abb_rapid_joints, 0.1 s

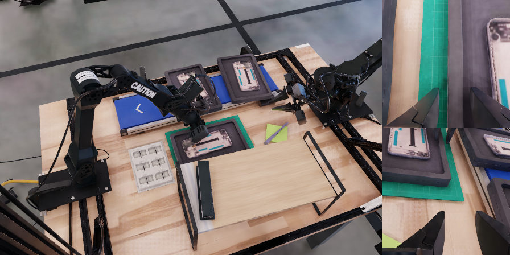R joints 8 34 1 4 23 -7, 37 -217 100, 28 85 -45, 94 -15 30, 23. L joints 15 110 56 -3 8 13, 79 33 33, -1 -56 -83, -100 3 0, 22. Camera -526 279 894, 57 -19 -80, -32 -95 0
T_ROB_R: MoveAbsJ [7.8,33.9,0.7,4.4,22.9,-7.2], vmax, fine, tool0;
T_ROB_R: g_MoveTo 22.7;
T_ROB_L: MoveAbsJ [14.8,110.0,56.0,-2.6,8.4,13.0], vmax, fine, tool0;
T_ROB_L: g_MoveTo 22.3;

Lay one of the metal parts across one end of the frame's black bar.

T_ROB_R: g_MoveTo 22.2;
T_ROB_L: MoveAbsJ [15.0,109.5,55.9,-3.0,8.6,13.1], vmax, fine, tool0;
T_ROB_L: g_MoveTo 23.1;
